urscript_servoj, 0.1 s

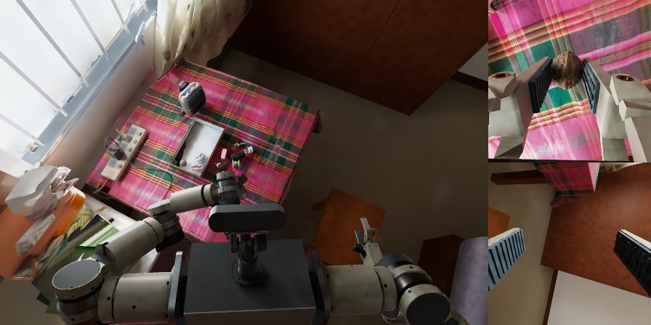R joints 66 -47 48 118 -99 -58 -153, 212 -448 96, 92 0 -39, 39 1 92, 76. L joints -159 -123 160 -75 -25 107 -36, 363 14 93, 12 -12 -98, -73 -68 0, 28. Camera 44 17 1248, 36 -2 -93, -4 -100 1
servoj([1.1445, -0.8133, 0.8310, 2.0517, -1.7361, -1.0181, -2.6673]) # right
rq_move(0) # right
servoj([-2.7824, -2.1451, 2.7935, -1.3041, -0.4341, 1.8693, -0.6294]) # left
rq_move(161) # left

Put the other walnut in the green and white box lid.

servoj([-2.8129, -2.1447, 2.7916, -1.3064, -0.4635, 1.8746, -0.6432]) # left
rq_move(255) # left
